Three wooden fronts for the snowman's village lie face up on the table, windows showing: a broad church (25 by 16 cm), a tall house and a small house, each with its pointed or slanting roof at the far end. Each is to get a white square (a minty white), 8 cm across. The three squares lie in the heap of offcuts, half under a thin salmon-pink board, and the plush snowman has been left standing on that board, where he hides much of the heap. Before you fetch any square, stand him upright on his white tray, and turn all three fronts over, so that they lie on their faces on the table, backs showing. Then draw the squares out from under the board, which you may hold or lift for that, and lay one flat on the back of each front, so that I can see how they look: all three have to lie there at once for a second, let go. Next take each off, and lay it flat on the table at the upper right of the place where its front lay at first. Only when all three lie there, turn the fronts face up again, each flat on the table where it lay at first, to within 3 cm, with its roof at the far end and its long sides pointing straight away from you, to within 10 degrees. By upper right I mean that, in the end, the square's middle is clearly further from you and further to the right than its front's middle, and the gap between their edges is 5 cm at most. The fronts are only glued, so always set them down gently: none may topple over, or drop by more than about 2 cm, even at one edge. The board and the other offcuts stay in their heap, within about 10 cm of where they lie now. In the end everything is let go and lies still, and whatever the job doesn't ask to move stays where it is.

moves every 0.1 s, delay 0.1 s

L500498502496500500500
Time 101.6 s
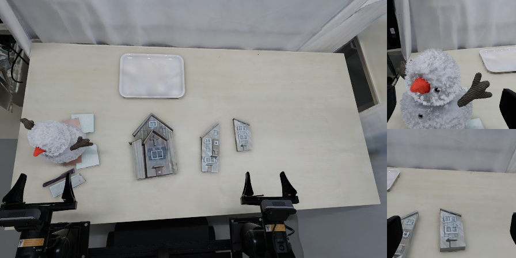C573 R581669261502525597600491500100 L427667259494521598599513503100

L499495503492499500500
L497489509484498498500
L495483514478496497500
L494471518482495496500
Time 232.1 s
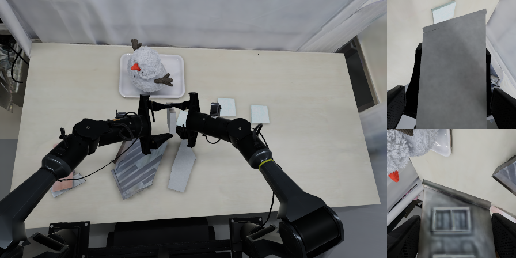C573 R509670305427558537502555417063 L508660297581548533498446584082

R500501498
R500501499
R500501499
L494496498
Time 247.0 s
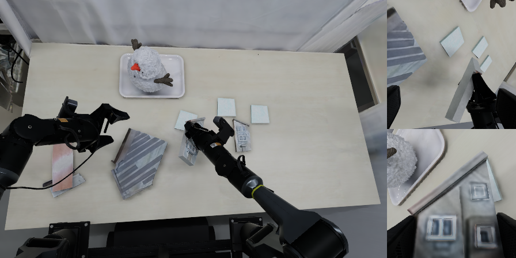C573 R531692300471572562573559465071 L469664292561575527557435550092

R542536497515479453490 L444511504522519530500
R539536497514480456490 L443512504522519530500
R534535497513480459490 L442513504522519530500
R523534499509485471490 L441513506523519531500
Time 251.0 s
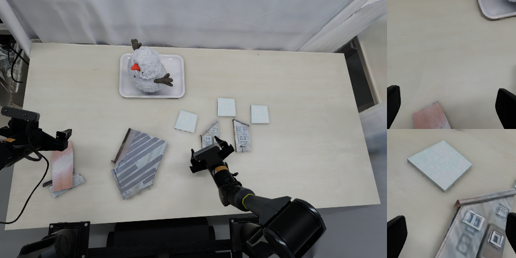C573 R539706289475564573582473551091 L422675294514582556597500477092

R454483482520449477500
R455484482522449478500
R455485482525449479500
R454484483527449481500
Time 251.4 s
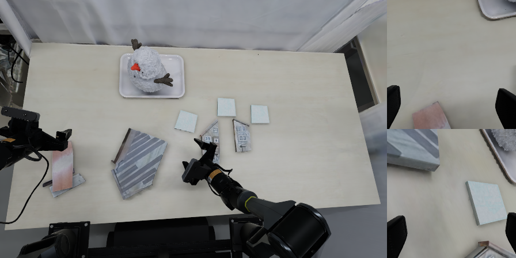C573 R525703281451561562531445578091 L422675294514582556597500477092

R454483485529450483495
R455485486530451484495
R458490486530453485500
R459494485530454486500
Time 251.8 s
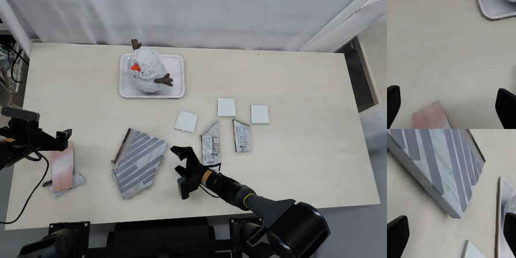C573 R511700275432557545475423559087 L422675294514582556597500477092

R467496489525462490500
R474497491519471493500
R484497496511483497500
R491496500506492500500
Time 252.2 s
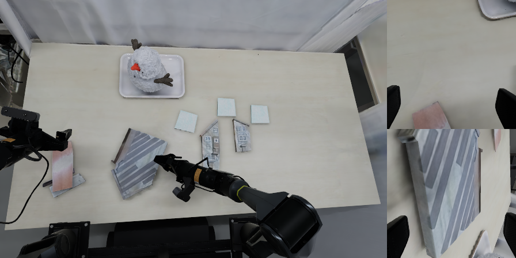C573 R503701270423557529448418523087 L422675294514582556597500477092

R494495502503497501500
R495495503
R495494503
R496494504
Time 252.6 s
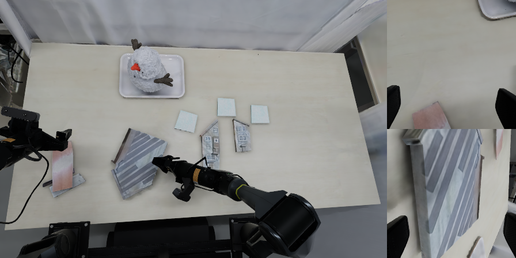C573 R502701270423557528446418518087 L422675294514582556597500477092

R496495503
R497497501
R499498500
hold
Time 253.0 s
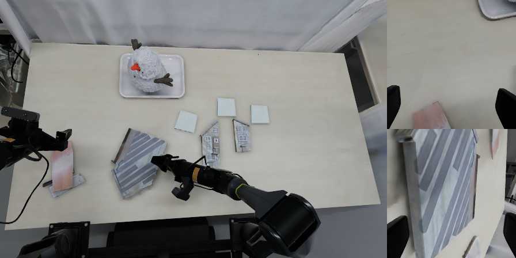C573 R501700271422556528447417517087 L422675294514582556597500477092

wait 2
R498504500
R496508500
R492516500
R489523501
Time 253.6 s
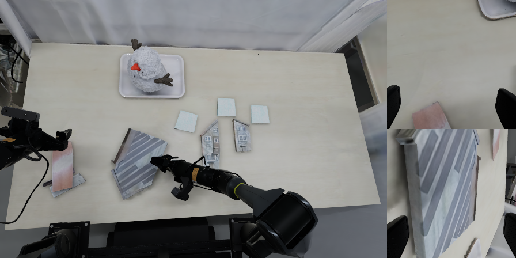C573 R500701270422556527447417517087 L422675294514582556597500477092

R487524502
R487522503500502500500
R487515505
R487511505
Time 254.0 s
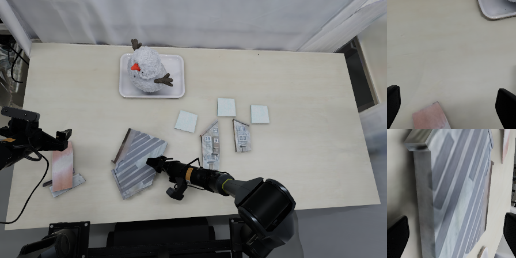C573 R496709271422556527447417517087 L422675294514582556597500477092

R487506506
R488503505
R490502504
R494503503
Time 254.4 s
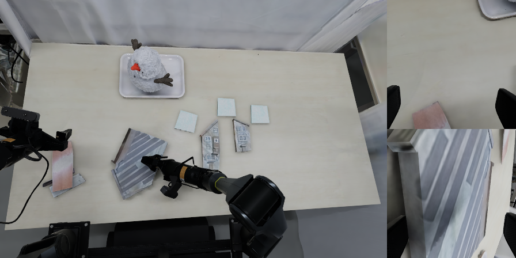C573 R491710272421555528448416516087 L422675294514582556597500477092

R497497502
R497490502
R497482502499501499489
R497475502499501499489
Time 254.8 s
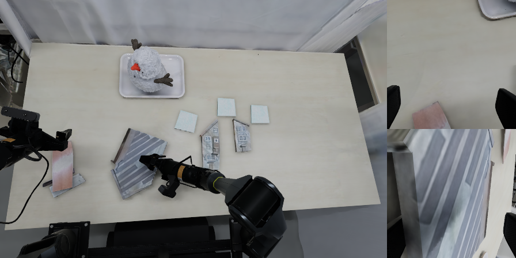C573 R490710273422557528446418518084 L422675294514582556597500477092

R494470502499500498481
R491468503499500498485
R489469504499500498480
R487470504499501497486
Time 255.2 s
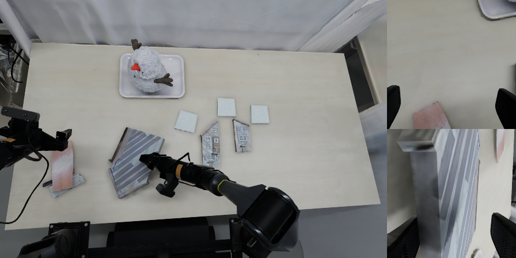C573 R489703273424560527443420519060 L422675294514582556597500477092

R486472505499501496483
R485474505499501495488
R485477506499501496488
R486479506499501497493
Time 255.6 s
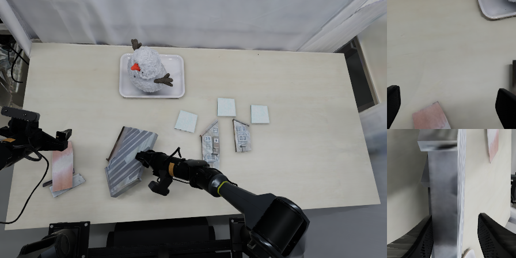C573 R485695275428564526439423520038 L422675294514582556597500477092

R489486504
R492493503
R496499503
R498504502
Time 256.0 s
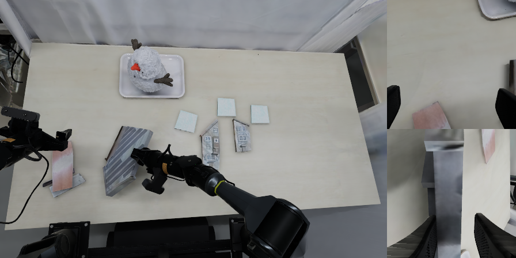C573 R482692276429566525438425521033 L422675294514582556597500477092

R499507502
R500508501
R501507499500500500491
R501505498500500500491
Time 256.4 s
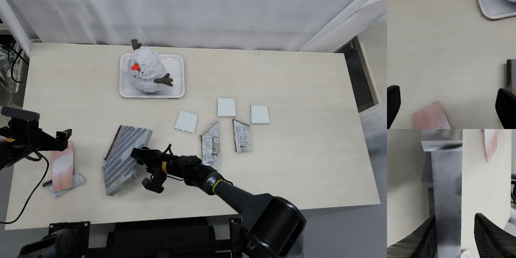C573 R481694277429566526437425520031 L422675294514582556597500477092

R501503498500500501472
R501502498499501501475
R501501499499501501480
R501501499499500501480
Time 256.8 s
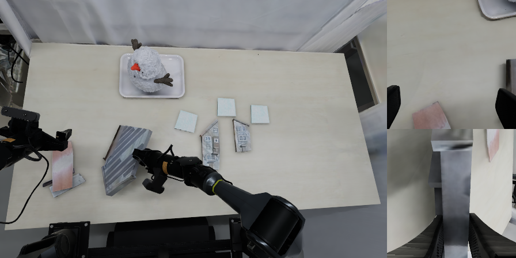C573 R482695276429566526438425520021 L422675294514582556597500477092

R501501499499500500480
hold
R500501498
hold
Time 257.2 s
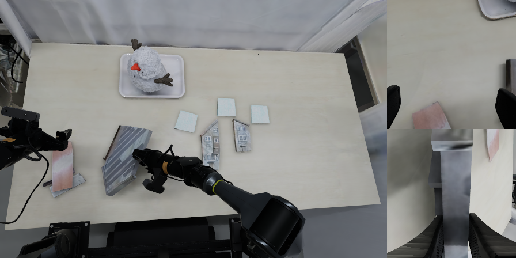C573 R482695276429566526438424520021 L422675294514582556597500477092

R500495499
R501490499
R503478500498505502490
R504467502497510504490
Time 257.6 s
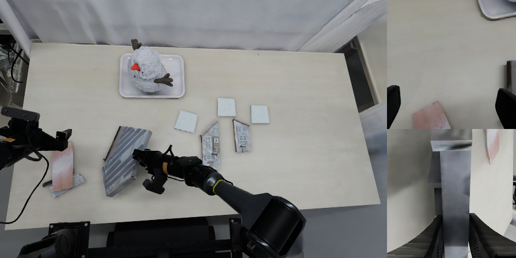C573 R482695275429566525437425521021 L422675294514582556597500477092

R509455506491524511490
R512446508486534517490
R515446510480544516490
R517449511475550514490
